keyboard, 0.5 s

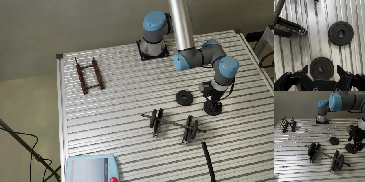R 365 1076 624, 0 100 0, -7 0 100, 88. Camera 1126, 0 84 55, 100 0 0

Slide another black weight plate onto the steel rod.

> a11 f24
